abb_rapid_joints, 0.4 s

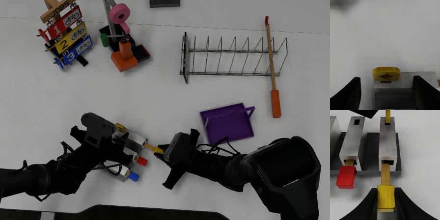R joints 28 121 -33 -40 -51 4, 280 -23 38, 34 77 -54, 92 -40 0, 17. L joints -42 101 -28 -27 -30 12, 310 95 85, 70 -31 -65, -41 -91 0, 52. Camera 4 -54 954, 40 3 -92, 7 -100 0
T_ROB_R: MoveAbsJ [28.4,121.3,-33.2,-40.1,-51.2,4.0], vmax, fine, tool0;
T_ROB_R: g_MoveTo 17.3;
T_ROB_L: MoveAbsJ [-41.7,100.9,-28.3,-26.9,-29.7,11.8], vmax, fine, tool0;
T_ROB_L: g_MoveTo 51.9;

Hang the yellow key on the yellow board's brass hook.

T_ROB_R: MoveAbsJ [30.9,121.9,-36.4,-38.0,-49.3,5.6], vmax, fine, tool0;
T_ROB_R: g_MoveTo 0.0;
T_ROB_L: g_MoveTo 51.4;
